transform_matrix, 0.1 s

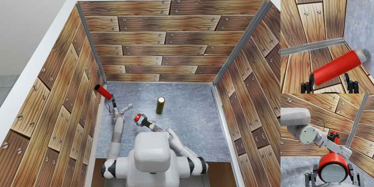R 397 71 178, 53 84 14, 78 -54 31, 68. L 604 303 175, 94 30 -19, -21 4 -98, 69. Camera -104 47 1302, 56 0 -83, -3 -100 -2
right matrix: -0.341 0.777 0.528 0.397 0.054 -0.545 0.837 0.071 0.938 0.314 0.144 0.178; gripper: 0.068
left matrix: 0.283 -0.208 0.936 0.604 -0.954 0.041 0.298 0.303 -0.101 -0.977 -0.187 0.175; gripper: 0.069

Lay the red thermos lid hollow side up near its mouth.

right matrix: -0.410 0.780 0.472 0.402 0.055 -0.496 0.867 0.079 0.910 0.382 0.160 0.190; gripper: 0.042
left matrix: 0.161 -0.061 0.985 0.574 -0.947 -0.291 0.137 0.291 0.278 -0.955 -0.104 0.176; gripper: 0.070
